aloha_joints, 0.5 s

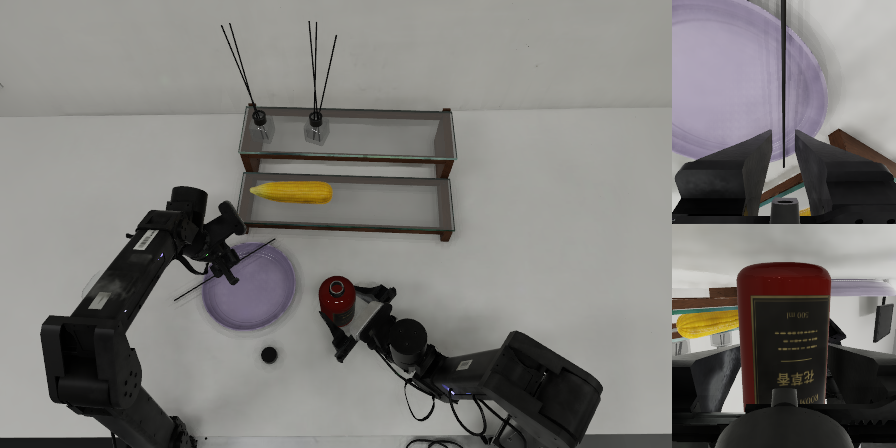R joints 51 98 21 67 2 -1, 265 7 66, 64 74 -19, -76 65 0, 69. L joints -4 102 74 -49 15 49, 368 226 50, 20 -28 -94, 82 57 1, 19. Camera -10 -7 906, 47 1 -88, -1 -100 -2
[-0.076, 1.778, 1.296, -0.847, 0.266, 0.858, 0.21, 0.890, 1.714, 0.366, 1.162, 0.032, -0.023, 0.79]

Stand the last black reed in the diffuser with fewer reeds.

[-0.077, 1.814, 1.220, -0.738, 0.264, 0.850, 0.00, 0.890, 1.714, 0.366, 1.162, 0.032, -0.023, 0.32]
